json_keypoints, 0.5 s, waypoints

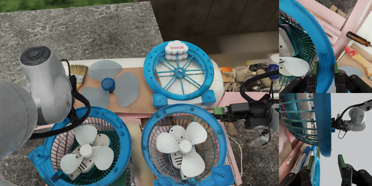R 461 -254 146, 8 100 -2, -12 3 99, 49. L 513 231 125, 3 0 -100, 88 48 2, 29. Camera 126 37 892, 51 -5 -86, -10 -99 0
{"right": {"points": [451.3, -374.0, 148.4, 464.9, -255.3, 112.0, 456.3, -253.4, 180.5]}, "left": {"points": [509.4, 231.6, 245.2, 534.0, 242.6, 125.8, 491.3, 219.3, 124.8]}}

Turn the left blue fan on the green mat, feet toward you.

{"right": {"points": [451.2, -374.0, 148.3, 464.7, -255.3, 111.6, 456.1, -253.3, 180.5]}, "left": {"points": [477.3, 295.3, 244.2, 485.4, 304.5, 124.4, 473.9, 288.1, 124.1]}}
